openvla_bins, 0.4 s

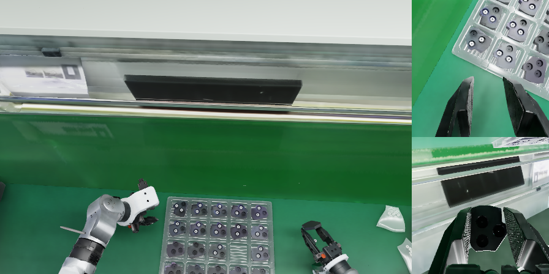R 271 239 934, -46 -68 58, -89 30 -35, 33. L -136 204 951, 54 23 81, 39 79 -47, 29. Camera 1013, -1 -50 -87

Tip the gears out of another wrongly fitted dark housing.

128 128 128 124 126 130 81 128 128 128 128 128 128 94
